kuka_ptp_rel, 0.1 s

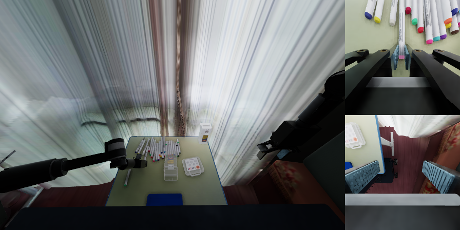R joints 17 6 -112 99 105 28, 372 -430 273, 0 1 -100, 1 -100 -1, 84. L joints 27 47 -107 141 -68 109, 484 202 21, 47 -3 -88, -6 -100 0, 12. Torso joints 243. Base. Camera 108 1 739, 78 0 -63, -1 -100 -1

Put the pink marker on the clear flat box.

L: PTP_REL {A1 -0.75, A2 -0.01, A3 -0.40, A4 -0.66, A5 -0.31, A6 -0.01}
L: GRIP(6.5)
